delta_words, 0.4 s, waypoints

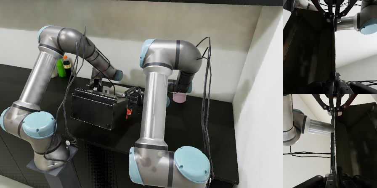R -118 549 810, -82 -39 -41, -20 88 -43, 6. L -258 551 874, 22 -38 -90, 20 -88 43, 6. Camera 744, 0 54 84, 100 1 0

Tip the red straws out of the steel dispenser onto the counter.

R left 26 up 10 away 10 tipaway 7 tipright 3 close 6 L left 26 up 10 away 10 tipaway 7 tipright 3 close 6
